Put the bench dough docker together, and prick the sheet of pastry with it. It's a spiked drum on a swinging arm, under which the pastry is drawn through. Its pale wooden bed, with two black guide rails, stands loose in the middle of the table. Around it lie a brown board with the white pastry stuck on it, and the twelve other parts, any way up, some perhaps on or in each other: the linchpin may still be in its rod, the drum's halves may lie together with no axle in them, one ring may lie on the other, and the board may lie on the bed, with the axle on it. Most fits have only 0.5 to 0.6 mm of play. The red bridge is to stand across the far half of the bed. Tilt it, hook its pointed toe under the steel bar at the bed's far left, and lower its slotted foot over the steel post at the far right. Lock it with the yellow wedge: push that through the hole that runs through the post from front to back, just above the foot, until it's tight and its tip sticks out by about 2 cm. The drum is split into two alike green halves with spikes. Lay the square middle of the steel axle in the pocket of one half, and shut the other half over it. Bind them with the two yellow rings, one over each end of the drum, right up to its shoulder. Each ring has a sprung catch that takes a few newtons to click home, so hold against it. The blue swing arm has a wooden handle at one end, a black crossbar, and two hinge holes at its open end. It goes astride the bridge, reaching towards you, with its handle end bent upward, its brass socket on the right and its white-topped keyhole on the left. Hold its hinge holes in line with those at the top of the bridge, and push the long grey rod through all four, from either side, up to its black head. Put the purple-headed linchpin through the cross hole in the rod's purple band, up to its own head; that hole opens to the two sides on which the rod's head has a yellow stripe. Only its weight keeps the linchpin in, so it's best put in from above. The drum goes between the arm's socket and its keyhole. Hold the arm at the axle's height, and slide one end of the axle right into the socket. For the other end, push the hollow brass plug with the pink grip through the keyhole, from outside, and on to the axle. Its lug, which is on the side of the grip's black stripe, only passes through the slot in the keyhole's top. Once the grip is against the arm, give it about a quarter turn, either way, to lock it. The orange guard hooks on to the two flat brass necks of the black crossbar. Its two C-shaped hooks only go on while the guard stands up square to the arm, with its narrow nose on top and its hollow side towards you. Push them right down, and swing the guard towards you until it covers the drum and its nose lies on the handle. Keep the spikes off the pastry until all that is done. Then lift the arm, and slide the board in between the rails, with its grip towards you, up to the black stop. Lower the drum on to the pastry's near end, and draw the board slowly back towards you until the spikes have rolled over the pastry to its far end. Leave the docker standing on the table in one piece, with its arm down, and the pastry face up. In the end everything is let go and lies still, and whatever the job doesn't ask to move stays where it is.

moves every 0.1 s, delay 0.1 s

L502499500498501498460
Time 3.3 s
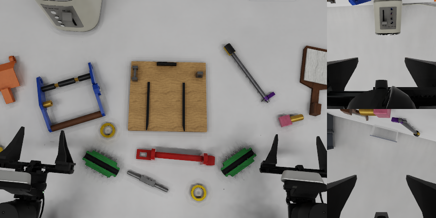C576 R584658272509510599402519507088 L433649276510502599401497510088

L504499500496502495460
L509497500493504490462
L514496501490505486481
L516496501488505484493
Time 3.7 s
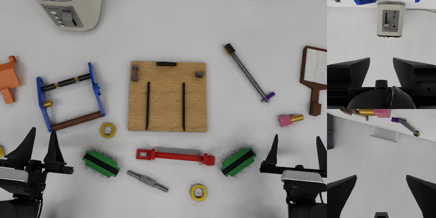C576 R584658272509510599402519507088 L434648276513507599401506513040

L515496501487504484500
L514497501486503484500
L515497501485503484500
L516498502484502484500
